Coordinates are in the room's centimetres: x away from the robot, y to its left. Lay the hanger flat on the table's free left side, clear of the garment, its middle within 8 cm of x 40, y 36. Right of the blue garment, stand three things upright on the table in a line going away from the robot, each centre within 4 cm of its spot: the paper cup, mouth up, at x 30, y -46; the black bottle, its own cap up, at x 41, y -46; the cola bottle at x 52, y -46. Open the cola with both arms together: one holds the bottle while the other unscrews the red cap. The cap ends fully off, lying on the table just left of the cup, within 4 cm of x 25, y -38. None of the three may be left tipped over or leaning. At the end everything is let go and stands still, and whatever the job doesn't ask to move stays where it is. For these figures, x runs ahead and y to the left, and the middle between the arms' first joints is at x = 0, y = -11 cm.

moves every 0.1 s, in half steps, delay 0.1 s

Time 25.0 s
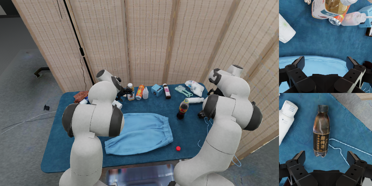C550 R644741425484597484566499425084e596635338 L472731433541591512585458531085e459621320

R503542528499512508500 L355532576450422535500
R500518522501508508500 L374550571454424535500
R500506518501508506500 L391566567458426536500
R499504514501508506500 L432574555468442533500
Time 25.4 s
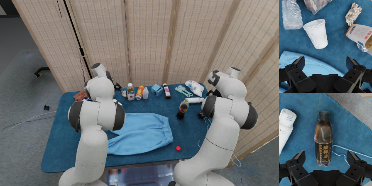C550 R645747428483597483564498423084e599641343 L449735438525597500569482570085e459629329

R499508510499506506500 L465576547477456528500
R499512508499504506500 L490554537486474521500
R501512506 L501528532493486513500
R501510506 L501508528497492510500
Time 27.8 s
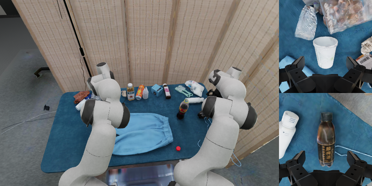C550 R645747430479596484561500421084e600644344 L442745445511599492552501586085e462643340

L502498498
hold
hold
hold
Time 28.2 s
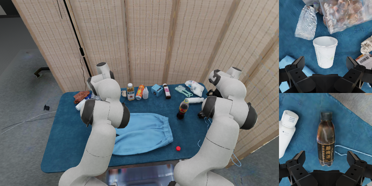C550 R645747430479596484561500421084e600643343 L443745445511599492552501586085e462643340

hold
hold
R500514500 L504512496
R498524500 L506524497
R492552497 L511550495500498500500
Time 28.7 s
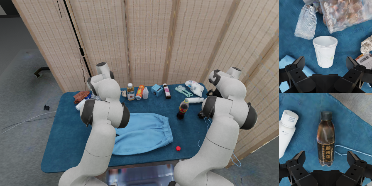C550 R644748429479596484561500421084e600644344 L443746445512599492552501586085e462643340

R490574495 L512574497
R488590495 L512590503
R488596495 L507602507
R488592497 L505600511
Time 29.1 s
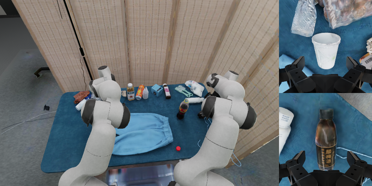C550 R642756428479596484561500421084e600645344 L446753442513599491552501586085e463645340

R490586497 L501594512
R494566501 L499574514506498503500
R498550504 L496558516506500503500
R501532508 L494536517506500503500
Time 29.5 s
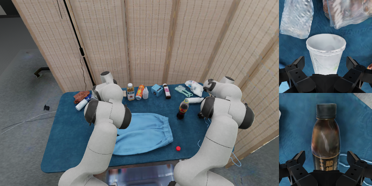C550 R640767426479596483561499421084e600648346 L447765441513599490551502586085e464649343

R503520510 L492522517506500503500
R505514511502500498460 L492514519506500503460
R505512511502500498460 L492514519506500503460
R505512511502500500460 L494514519506500503460
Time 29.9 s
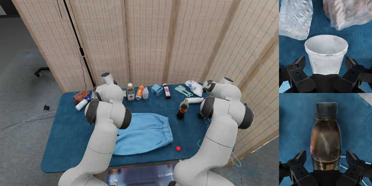C550 R640769426479596483561499421076e600648346 L447767441513599490550502586077e464651344

R503512508502500500460 L494514519506500503460
R503510508502500500460 L494514516504502502460
R503508508502500500460 L495514514504502502460
R503508508502500500460 L495514512502502502460
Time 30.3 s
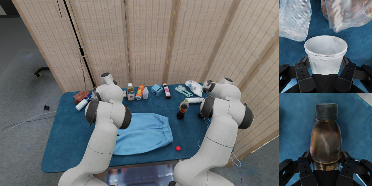C550 R640769426479596483561500421055e600649346 L447767442513599492550500586061e464651344

R503508508502500500460 L495514510502500502460
R503508508 L495514506
R503508508 L496514504
R503508508 L494514501
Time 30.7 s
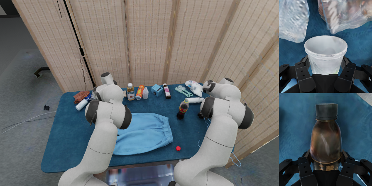C550 R640769426479596484561500421055e600649346 L447767443513599493551500586061e464651344

R503508506 L496514502
R503496508 L494500501
R505482509 L492486501
R505446507 L492450497500502502490
R508410503500498496490 L491412491500504500490
R489384469504504480490 L502378462507522491490
R469362432508508465490 L516352427510540481490
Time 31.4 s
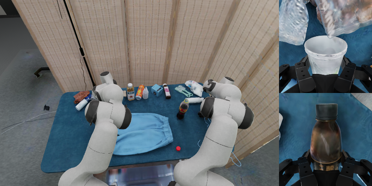C550 R641767428480597486561501421055e599646345 L446764446512599495552498585061e463649343

R443370388510516447490 L530356384515558471490
R434398383507514454490 L530392386508546477490
R411416352509516449490 L540410367511554471490
R410432342512520443490 L549426360519562470490
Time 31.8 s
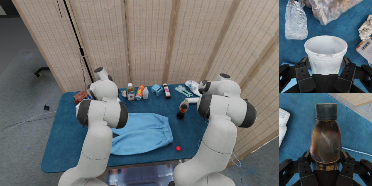C550 R638753422502600492555492417055e588630337 L446747440521598500570485570061e460636335

R424448361511516453490 L544446384517550476490
R419448369515516455490 L547444378521554470490
R432452395516512465490 L538454401514538477490
R435456405518514460490 L539452393523548472490
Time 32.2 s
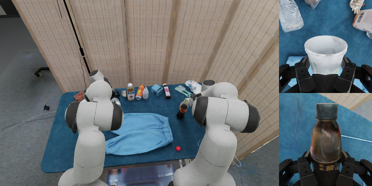C550 R629748407529596495545482413055e577617324 L450742429531595502583472547061e456626326

R440462421520512464490 L533460413518534480490
R429468424522512458490 L540458400525546474490
R438470435522510464490 L535464415518534480490
R428474436523512454490 L540462404527546475490
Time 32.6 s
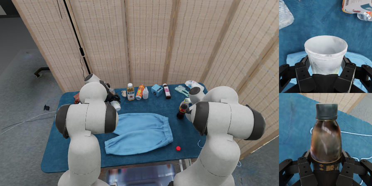C550 R620746398548588501537481409055e573612315 L452739421541591504588460526061e452620320

R447472450520512462490 L534468419520534482490
R433474451526514446490 L540466406529544477490
R418478461533514435490 L543468394537554472490
R401484466540514422490 L549468380548566467490
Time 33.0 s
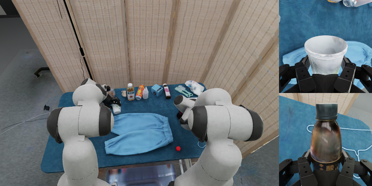C550 R610746391566575504527482405055e567611312 L455737414549587507587450503061e449616314

R391494481545512418490 L549470372552570465490
R396504495545510416490 L552470369554572463490
R425504508537506429490 L553470373554570463490
R450502517530506445490 L555470377554568463490
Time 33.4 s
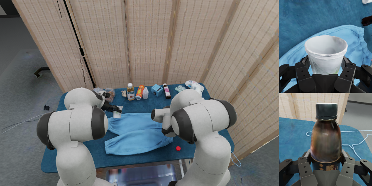C550 R592746386588545510516492402055e554616319 L458737402564576509573444461061e445613309

R480494516520506464490 L549470394543554468490
R503482514514506477490 L545470412533542475490
R511472511512506485490 L539470434520528482490
R512464505509504489490 L535470449509518487490
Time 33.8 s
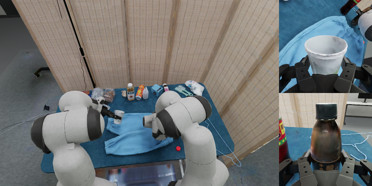C550 R586751387594530512514497401055e543624327 L461737393574567507553448433061e443612307

R512464501509504491490 L533470457503512488490
R512466499507504491490 L530470459501508490490
R508472499505502494490 L528472461501506490490
R504480498 L528472461499506490490
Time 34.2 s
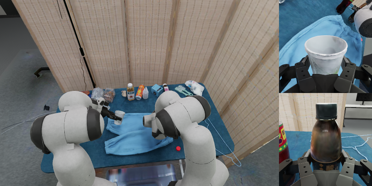C550 R588748388596527511512499401055e542625328 L462737391575565506550449429061e443612306

R500486498 L522474466501504492490
R500490498 L515478475
R500496496 L506486484
R501500494 L501492492
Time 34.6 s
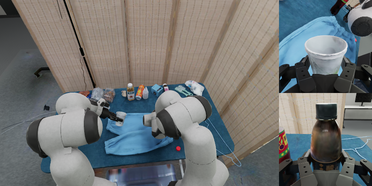C550 R588746388596526511512500401055e543624327 L465734387578562505546448428061e442610303

R501502494
R500502496 L498506502
L498508504
L498508504
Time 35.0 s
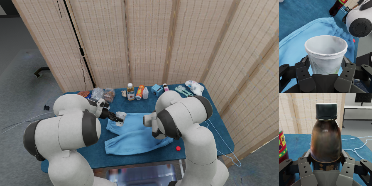C550 R588746387596526511512500401055e543624327 L466732386579562506546448428061e442610301

R498502504 L498508504
R498502504 L498508504
R500502504 L498508504
L498508504
L497506506
L497504506
L497502506
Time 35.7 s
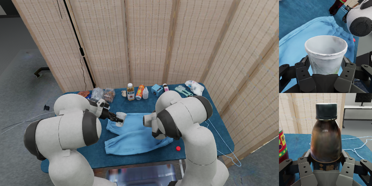C550 R588746387596526511512499401055e543624327 L465733386578562505546448428061e442610302

L499500506
hold
hold
hold
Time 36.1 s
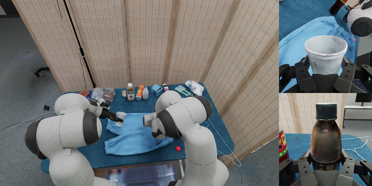C550 R588746387596526512512500401055e543624327 L465733387578562505546448428061e442610302

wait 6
R498506502
R496514502
R494524503500500498490
R491536505
R491538505
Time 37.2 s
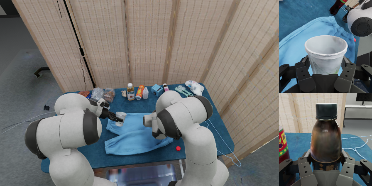C550 R588747388596527512513499401055e543624327 L465733387578562505546448428061e442610302

R493540505
R495532506
R496526504
R496518504502502496530
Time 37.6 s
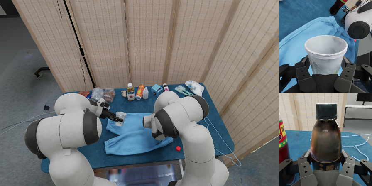C550 R587751388596527512513499401055e541626329 L465733387578562505546448428061e442610302

R496514504502502496530
R496512504502502496530
R498512502502502496522
R498512498502502496513
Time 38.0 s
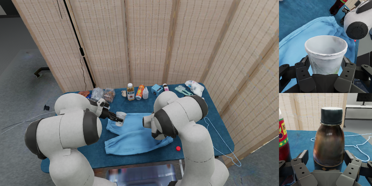C550 R587751389596526512513499401077e541627330 L465733387578562505546448428061e442610302

R498512496
R498508496
R498504498
hold
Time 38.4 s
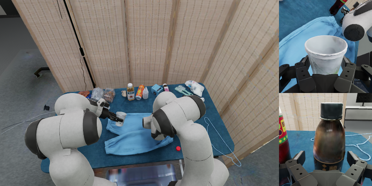C550 R587753389596525512513500401085e540629331 L465733387578562505546448428061e442610302

hold
R498496498
R498498496
R498498496
R496480496496502504500 L517500492502502498490
